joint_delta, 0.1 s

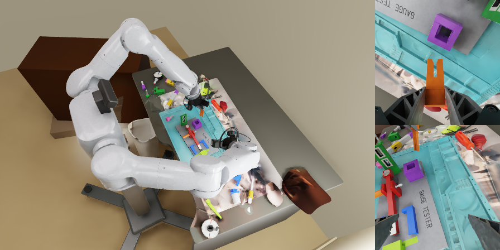R joints 0 -57 -44 -60 88 -1 54, 496 -88 90, 2 76 -65, 94 -24 -25, 81. L joints -37 -87 75 -96 -30 -3 -16, 503 116 121, 37 -5 -93, -44 87 -22, 22. Camera 68 -577 1118, 26 51 -82, 89 -45 0

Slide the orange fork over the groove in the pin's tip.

R500500500500500500500501 L473447483431529589520485
